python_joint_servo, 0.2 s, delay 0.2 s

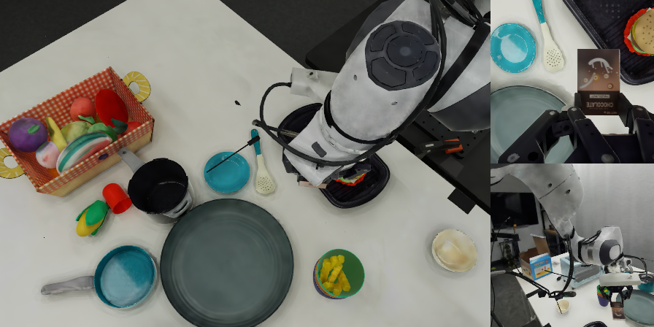R joints -7 5 8 -139 -13 144 -32, 486 -10 146, -1 -12 -99, -69 72 -8, 44. Camera 764 124 756, -30 -34 -89, -76 65 1
arm.servo_j([-0.120, 0.091, 0.133, -2.428, -0.230, 2.520, -0.567])
arm.gripper.move(0.044)

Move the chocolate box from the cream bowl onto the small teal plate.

arm.servo_j([-0.185, 0.254, 0.085, -2.243, -0.356, 2.472, -0.928])
arm.gripper.move(0.045)
